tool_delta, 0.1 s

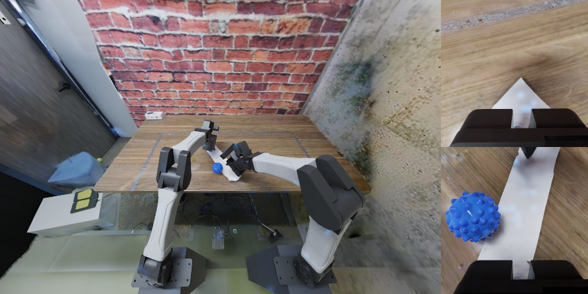R 83 609 390, -35 82 46, 66 -12 74, 0. L -67 609 555, 14 82 55, 97 -1 -24, 0. Camera 624, 0 72 70, 100 1 0

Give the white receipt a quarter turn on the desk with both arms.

R487496500500498503500 L497509507499499503500
